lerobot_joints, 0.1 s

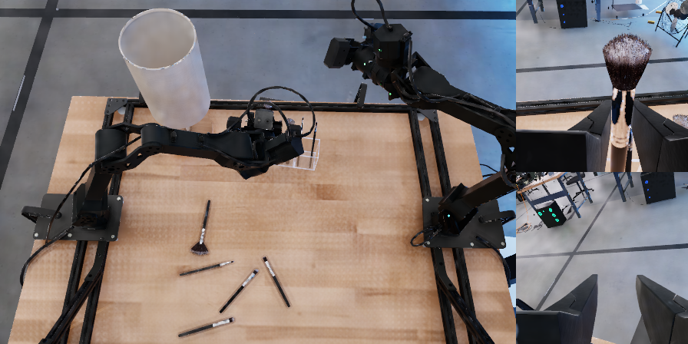R joints -45 85 68 -4 15 30, 359 -158 301, 83 46 -32, 33 -86 -38, 25. L joints 11 118 88 -24 -61 -51, 230 15 165, 91 -13 -39, -14 -99 1, 13. Camera -326 35 1025, 42 0 -91, 2 -100 1
{"right_j1.pos": -44.9, "right_j2.pos": 84.7, "right_j3.pos": 68.2, "right_j4.pos": -3.5, "right_j5.pos": 15.3, "right_j6.pos": 29.6, "right_grip.pos": 31, "left_j1.pos": 10.7, "left_j2.pos": 118.1, "left_j3.pos": 88.1, "left_j4.pos": -23.5, "left_j5.pos": -60.9, "left_j6.pos": -51.0, "left_grip.pos": 16}

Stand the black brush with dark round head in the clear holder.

{"right_j1.pos": -44.9, "right_j2.pos": 84.7, "right_j3.pos": 68.2, "right_j4.pos": -3.5, "right_j5.pos": 15.3, "right_j6.pos": 29.6, "right_grip.pos": 32, "left_j1.pos": 10.5, "left_j2.pos": 119.3, "left_j3.pos": 86.7, "left_j4.pos": -21.6, "left_j5.pos": -61.1, "left_j6.pos": -51.8, "left_grip.pos": 0}
